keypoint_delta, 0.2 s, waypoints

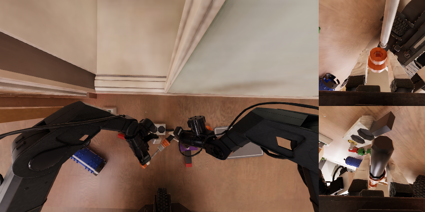R 67 508 -177, -61 78 -15, 57 30 -76, 25. L -67 461 -283, 22 49 -84, 53 -78 -32, 28. Camera 605, 0 100 -3, 100 0 0

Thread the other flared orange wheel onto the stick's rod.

R500500500514508481486493519 L502499500486522510515479491
